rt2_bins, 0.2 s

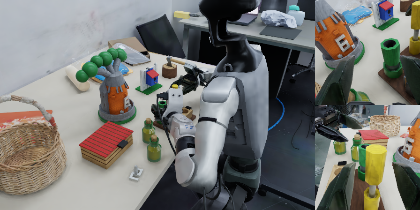R 220 -111 104, 27 96 -3, 96 -27 0, 44. L 214 22 113, 72 -66 -21, -69 -68 -26, 54. Camera -125 688 609, 39 -74 -55, -88 -47 1

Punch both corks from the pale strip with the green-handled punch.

0 123 110 130 128 128 128 115 128 128 128 128 128 128 82
